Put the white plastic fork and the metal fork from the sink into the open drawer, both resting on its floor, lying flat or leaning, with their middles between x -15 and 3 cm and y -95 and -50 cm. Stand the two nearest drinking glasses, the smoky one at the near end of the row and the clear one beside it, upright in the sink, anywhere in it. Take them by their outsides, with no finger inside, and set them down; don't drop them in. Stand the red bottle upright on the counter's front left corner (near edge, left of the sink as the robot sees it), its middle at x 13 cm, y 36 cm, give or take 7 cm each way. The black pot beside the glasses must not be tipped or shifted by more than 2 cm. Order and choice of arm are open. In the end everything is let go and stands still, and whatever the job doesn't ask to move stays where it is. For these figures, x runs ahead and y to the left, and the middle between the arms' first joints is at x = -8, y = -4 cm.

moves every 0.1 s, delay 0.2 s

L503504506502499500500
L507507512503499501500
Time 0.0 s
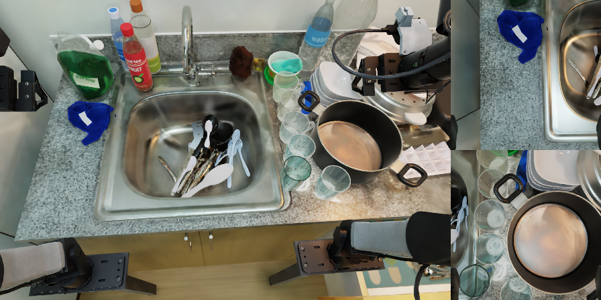C561 R581607348494587549600501509098 L407605334496588547600501506099

L514514524507497501500
L519518532511495502500
L525526541513492502500
L527530546514489502500
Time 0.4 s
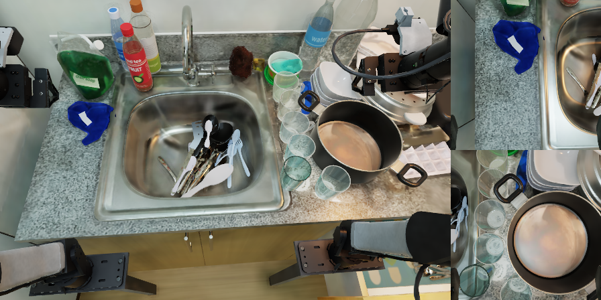C561 R581607348494587549600501509098 L410610341496585553600501505099

L527533549515487502500
L524536550514485502500
L523540551513485503500
L522541552513485503500
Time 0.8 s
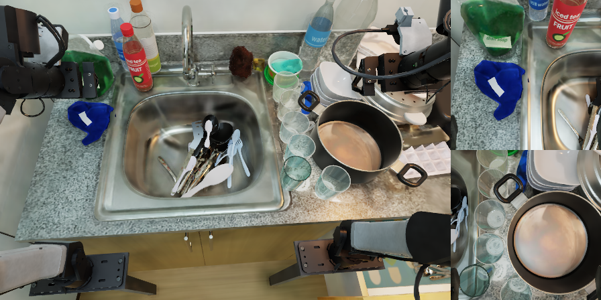C561 R581607348494587549600501509098 L422619360492572569600501509099

L522539551514485504500
L521538551514486504500
L518535545513487505500
L515533540511488505500
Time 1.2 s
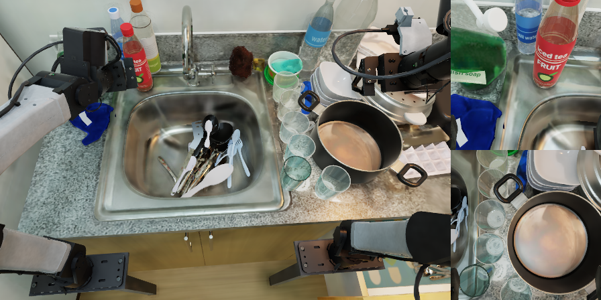C561 R581607348494587549600501509098 L434631380484558580598500519099

L511526531509490504500
L509518526508491504500
L506506522507493503500
L506497520507494502500
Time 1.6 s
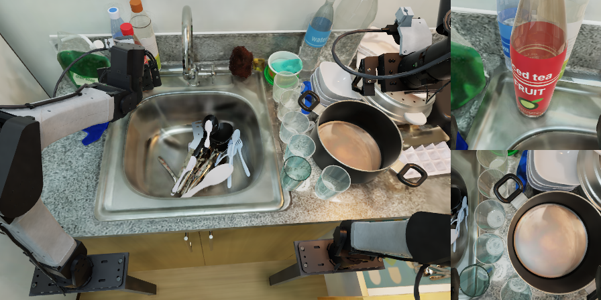C561 R581607348494587549600501509098 L440645393476548584596500528099

L504490515507496501500
L503487510506497500500
L502488507504498500500
L502488507504498500500
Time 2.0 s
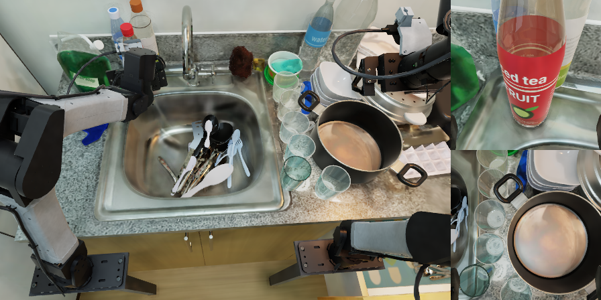C561 R581607348494587549600501509098 L442648397471544585595501531099

L502488507504498500500
L503489507504498500500
L502491505
L501496502
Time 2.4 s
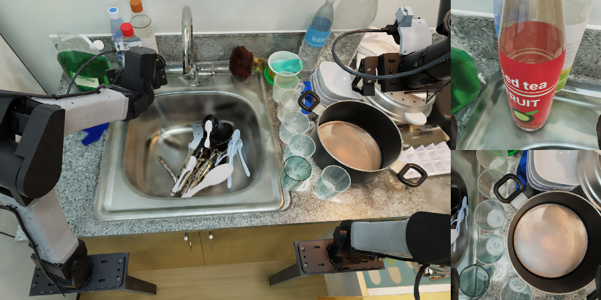C561 R581607348494587549600501509098 L442647398470543585595501533099

hold
hold
hold
hold
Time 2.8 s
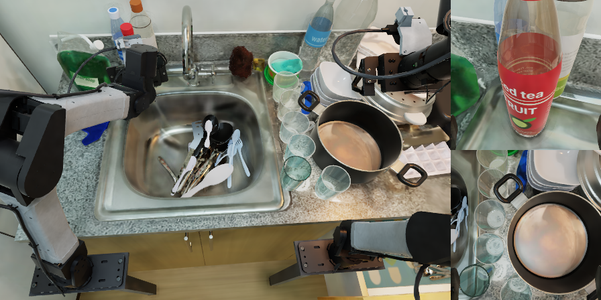C561 R581607348494587549600501509098 L442645399469541586594500534099

hold
L497501507500501500491
L494502513500501500491
L490504520499501500495
L487506525
L485505528
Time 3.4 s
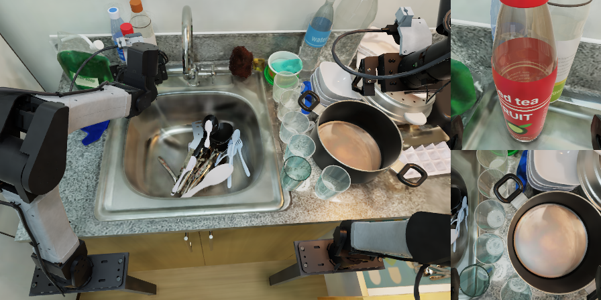C561 R581607348494587549600501509098 L442645401469540586594499534090

L487506527498502501500
L490506520497503501500
L492507515497503501500
L494506508497503501500
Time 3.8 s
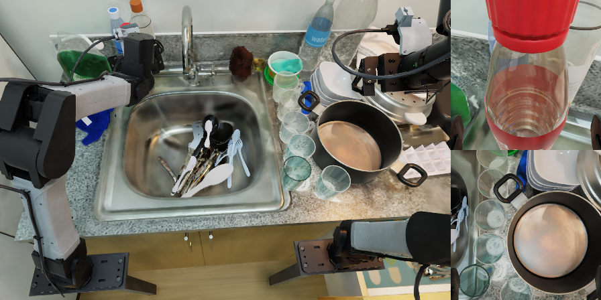C561 R581607348494587549600501509098 L439645410468539586593498535090

L496505504497503502500
L497505501497503502500
L496505501497503502500
L496505501497502501500
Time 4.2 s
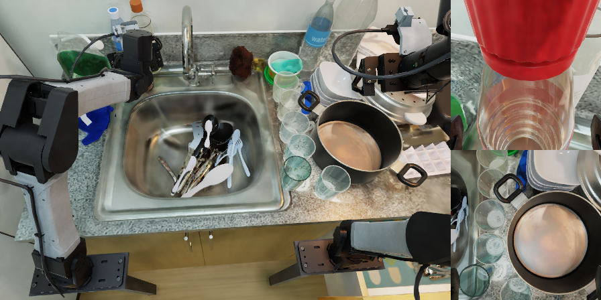C561 R581607348494587549600501509098 L438646413469539587594498535090

L496505501497502501500
L497504501497502501500
L498503500
hold
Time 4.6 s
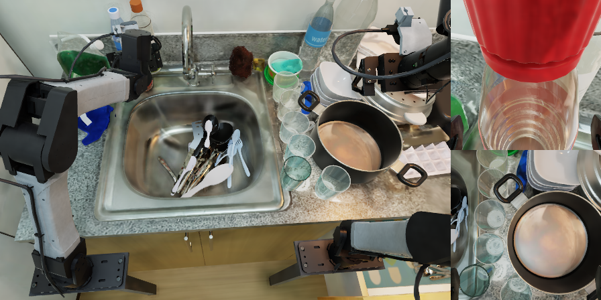C561 R581607348494587549600501509098 L437646413469540586594499534090

hold
hold
hold
hold
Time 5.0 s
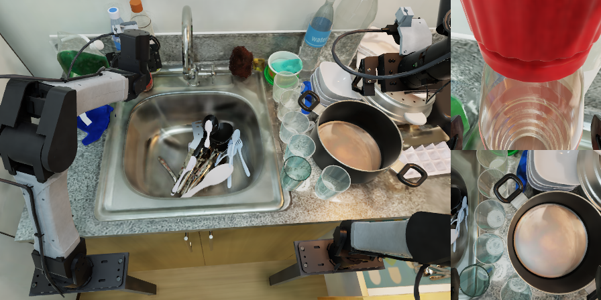C561 R581607348494587549600501509098 L437647413470541586595500533090

hold
L499499500500499500460
L500499500500500500460
L500498500501500499474
L500498500501500499486
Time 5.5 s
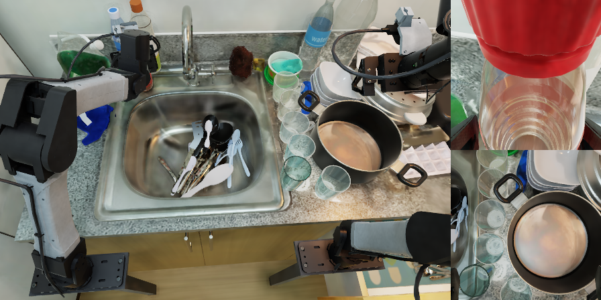C561 R581607348494587549600501509098 L437647413470542586595501533057

R493504499500499500460 L500498500501500500486
R486507497500499500460 L500498500501500500486
R470514494500498500463 L500491499
R458517491501498500480 L501483498
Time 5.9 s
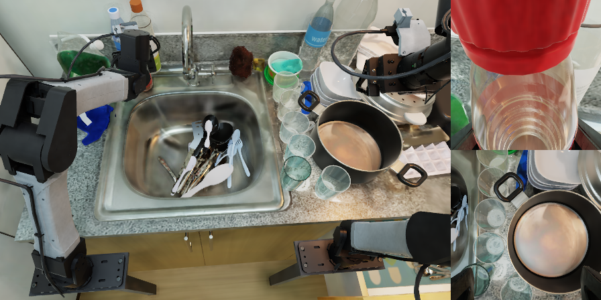C561 R579609348493588547599502511059 L437647413470542586595501533057

R446522487500498500491 L502472487
R442527486500499500500 L503462477
R440530486499501499500 L499460453503500499490
R441531486499503499500 L494464434504499499490
